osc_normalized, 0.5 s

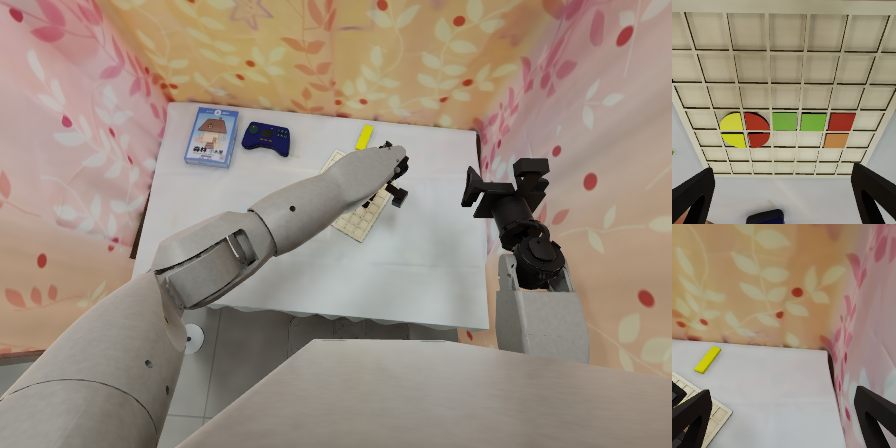R 442 -248 351, 92 -1 -38, -1 -100 0, 89. L 517 -8 98, 13 22 -97, -86 51 0, 84. Base. Head 0 74. Camera 159 59 942, 28 0 -96, 1 -100 0

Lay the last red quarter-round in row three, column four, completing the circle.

[0.000, 0.000, 0.000, 0.000, 0.000, 0.000, -0.98, -0.036, -0.030, 0.024, 0.008, -0.002, 0.004, -1.00, 0.000, 0.000, 0.000, 0.000, 0.000]
